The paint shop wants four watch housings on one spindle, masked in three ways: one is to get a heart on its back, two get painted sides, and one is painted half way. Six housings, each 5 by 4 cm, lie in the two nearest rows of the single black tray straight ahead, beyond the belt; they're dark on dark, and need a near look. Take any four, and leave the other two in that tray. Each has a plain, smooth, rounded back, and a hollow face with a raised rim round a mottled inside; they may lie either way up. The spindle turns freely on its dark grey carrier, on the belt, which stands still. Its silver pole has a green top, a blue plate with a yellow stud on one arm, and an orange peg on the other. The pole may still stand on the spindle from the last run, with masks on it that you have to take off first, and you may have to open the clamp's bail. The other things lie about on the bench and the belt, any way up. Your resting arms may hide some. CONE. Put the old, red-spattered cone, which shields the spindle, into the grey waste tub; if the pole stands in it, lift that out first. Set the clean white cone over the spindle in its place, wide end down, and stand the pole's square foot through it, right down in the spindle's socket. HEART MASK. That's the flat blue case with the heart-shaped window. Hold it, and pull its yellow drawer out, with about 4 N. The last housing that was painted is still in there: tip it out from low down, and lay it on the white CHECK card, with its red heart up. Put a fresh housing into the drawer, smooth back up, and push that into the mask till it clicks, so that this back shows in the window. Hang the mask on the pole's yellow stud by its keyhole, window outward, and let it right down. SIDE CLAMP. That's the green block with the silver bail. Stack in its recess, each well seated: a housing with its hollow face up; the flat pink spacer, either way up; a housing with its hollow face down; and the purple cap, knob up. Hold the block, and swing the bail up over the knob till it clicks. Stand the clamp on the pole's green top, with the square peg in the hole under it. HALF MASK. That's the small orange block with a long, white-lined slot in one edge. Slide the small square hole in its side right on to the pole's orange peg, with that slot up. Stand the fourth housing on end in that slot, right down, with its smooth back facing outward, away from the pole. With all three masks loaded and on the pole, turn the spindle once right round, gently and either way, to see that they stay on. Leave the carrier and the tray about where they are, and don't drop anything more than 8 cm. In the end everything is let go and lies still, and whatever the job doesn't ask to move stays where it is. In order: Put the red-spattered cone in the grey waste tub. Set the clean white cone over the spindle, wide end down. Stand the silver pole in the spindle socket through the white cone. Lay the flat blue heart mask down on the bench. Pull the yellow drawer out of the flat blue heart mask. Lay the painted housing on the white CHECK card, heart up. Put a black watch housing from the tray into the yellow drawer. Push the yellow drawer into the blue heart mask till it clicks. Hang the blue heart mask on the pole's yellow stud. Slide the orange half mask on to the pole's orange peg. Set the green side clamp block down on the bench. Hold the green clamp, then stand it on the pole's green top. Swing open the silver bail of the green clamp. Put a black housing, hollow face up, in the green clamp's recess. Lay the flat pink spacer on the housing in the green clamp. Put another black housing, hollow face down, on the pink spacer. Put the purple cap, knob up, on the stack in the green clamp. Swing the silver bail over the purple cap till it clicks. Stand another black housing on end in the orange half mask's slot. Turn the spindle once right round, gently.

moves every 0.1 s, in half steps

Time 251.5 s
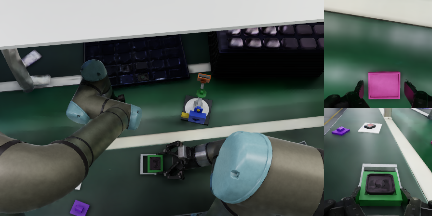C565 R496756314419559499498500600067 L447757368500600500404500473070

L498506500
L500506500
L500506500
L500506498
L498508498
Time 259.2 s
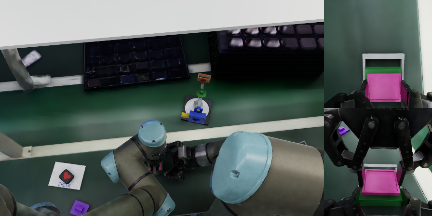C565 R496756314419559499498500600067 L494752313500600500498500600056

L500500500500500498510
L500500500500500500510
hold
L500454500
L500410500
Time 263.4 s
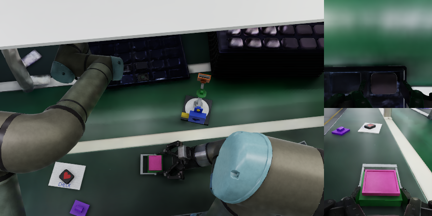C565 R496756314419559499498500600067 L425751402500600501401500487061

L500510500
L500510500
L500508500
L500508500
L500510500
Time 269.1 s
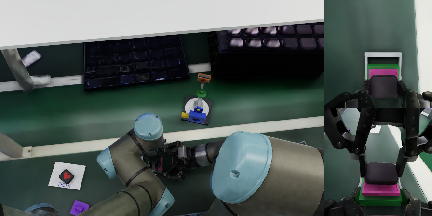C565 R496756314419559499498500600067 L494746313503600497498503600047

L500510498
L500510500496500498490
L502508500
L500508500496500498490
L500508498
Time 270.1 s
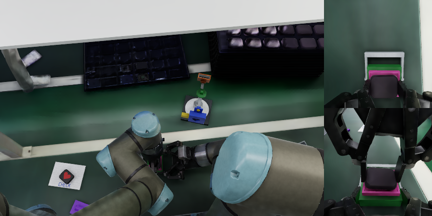C565 R496756314419559499498500600067 L494748313506600493498507600048

L496502501
L498502504
L498502502503500504490
L500504502509500509490
L500506498512500514490
L500504500510500513490
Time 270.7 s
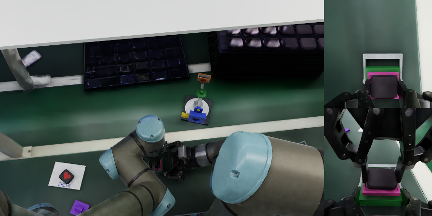C565 R496756314419559499498500600067 L493749314500600498498502600048

L500502500505500507490
hold
hold
hold
L500500500500500500514
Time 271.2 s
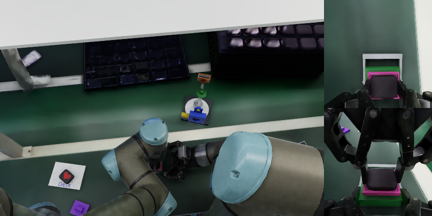C565 R496756314419559499498500600067 L493750314498600500498500600048

L500500500500500500510
L500500500500500500510
hold
L500454500
L502410498
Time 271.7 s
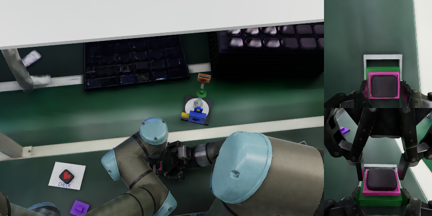C565 R496756314419559499498500600067 L493745313498600499498501600058

L504418501
L502466500
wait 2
L488502498500496502500
L453502492498480504500
L402504479493458507500
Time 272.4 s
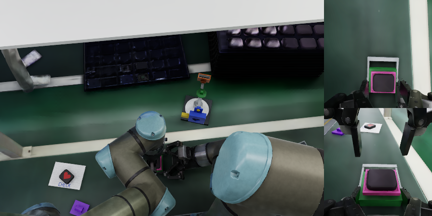C565 R496756314419559499498500600067 L488739313497600498490501600058

L356506463491436511500
L328510443488422515500
L316514424488412517500
L317516404486408518500
L331520391485408520500
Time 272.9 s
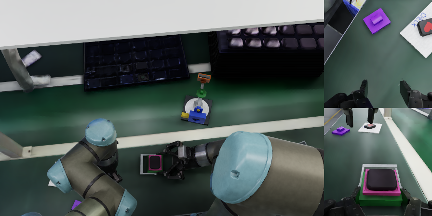C565 R496756314419559499498500600067 L450741297490598484432505573058

L353520386486414518500
L385520394490424517500
L417516411492442513500
L451512441495464509500
L477506473496484503500
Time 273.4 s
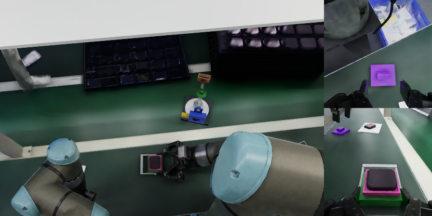C565 R496756314419559499498500600067 L428745277490595472406500534058

L495502493
hold
hold
hold
L499504496500500500488
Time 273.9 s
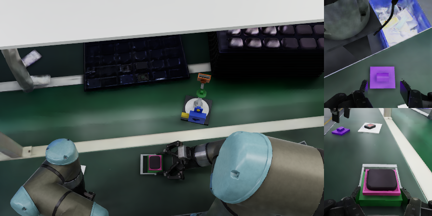C565 R496756314419559499498500600067 L428745277490595471405500532058

L497510492500500500488
L495516489500500500489
L497516490
L497514492
L497512492
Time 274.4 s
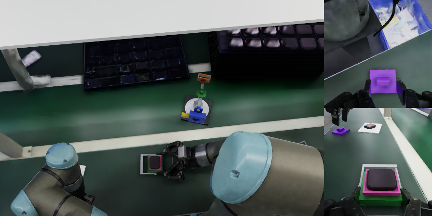C565 R496756314419559499498500600067 L427748275490595471405500532046

L499512494
L499512494
L499512496
L499510496
L499510496
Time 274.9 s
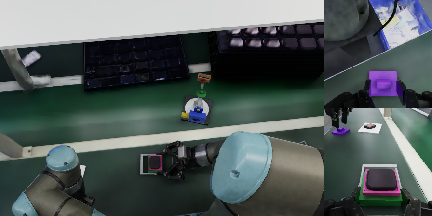C565 R496756314419559499498500600067 L427751274490595471405500532046

L499508496
L498508498
L498508498
L498508498
L498506498
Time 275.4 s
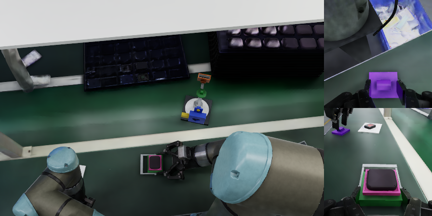C565 R496756314419559499498500600067 L427752273490595471405500532046

L498506498
L499506496
L499506496
L498506498
L500506498
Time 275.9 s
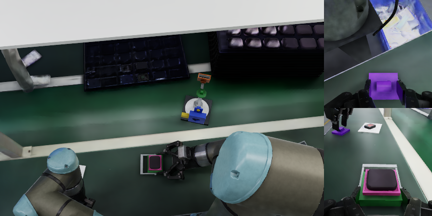C565 R496756314419559499498500600067 L426753273490595471405500532046

L498506498
L499506496
L498506498
L500504498
hold
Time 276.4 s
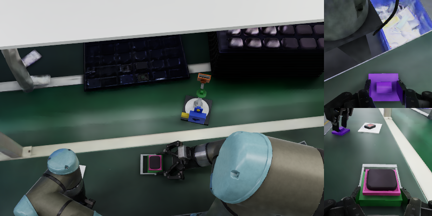C565 R496756314419559499498500600067 L426754273490595471405500532046

hold
hold
hold
L498500498500500500472
L498500500500500500472
L500500500500500500472
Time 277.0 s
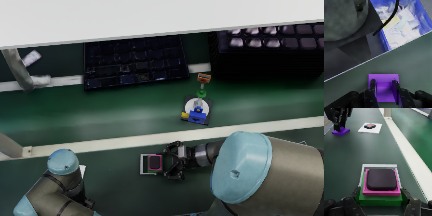C565 R496756314419559499498500600067 L426754272490595471405500532028

L500500500500500500487
L500496500502500500492
L500498502502500500492
L500472500500500500492
L500450500
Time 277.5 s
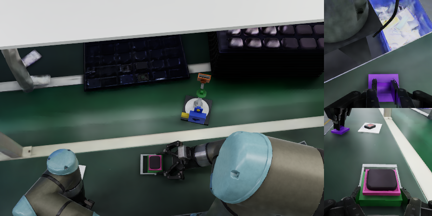C565 R496756314419559499498500600067 L426752272490595471405500532026

L502430502
L502432502
L502456502
L500480502
L500498500
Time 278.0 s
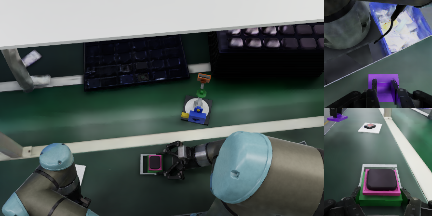C565 R496756314419559499498500600067 L426741272490595471405500532026

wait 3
L520484505504484501490
L539468507506468501490
L553456509508456501490
L553456509508458501490
L553456509510458501490
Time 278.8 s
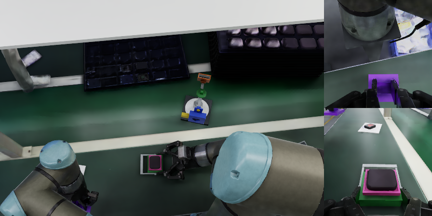C565 R496756314419559499498500600067 L435734274496596474400498507026

L553456509508458501490
L551456509508456501490
L551454509508456501490
L553454509508456501490
L553454509508456501490
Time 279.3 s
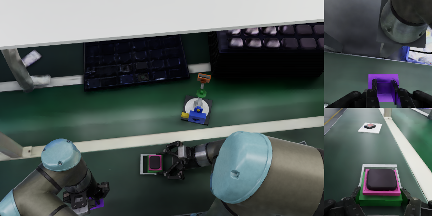C565 R496756314419559499498500600067 L447724276504598480404498472026

L553456509508456501490
L553456509510456501490
L551456509508458501490
L551456509508458501490
L531472506504474501490
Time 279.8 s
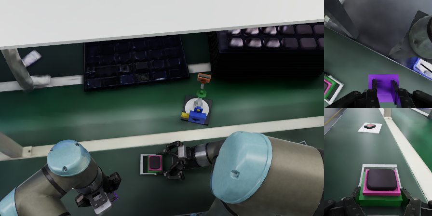C565 R496756314419559499498500600067 L459714278508599488418500442026

L514488502502488500490
hold
hold
hold
L505502505500498500490
L518506516500490498490
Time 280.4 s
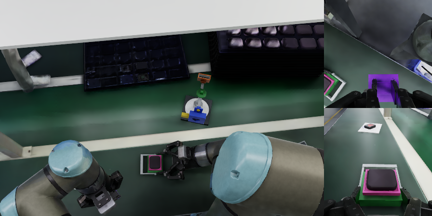C565 R496756314419559499498500600067 L460713278509599489421500439026

L538512533501478496490
L554520549501466496490
L567530561499456494490
L574540570499448494490
L577548575497444492490
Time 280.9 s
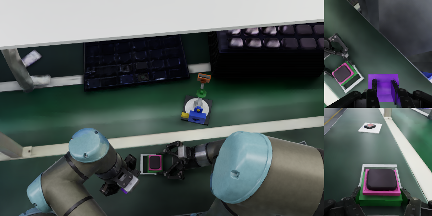C565 R496756314419559499498500600067 L474719291516598493443504418026

L577556577495442491490
L571562576493442489490
L563564573493442489490
L554562566493446489490
L545558556493452489490
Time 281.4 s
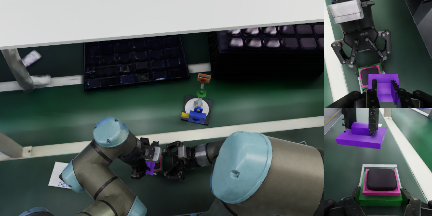C565 R496756314419559499498500600067 L490732308527596498484503401026

L535552545493460491490
L524542533495470493490
L514528520497482496490
L505514509498492498490
L500506500
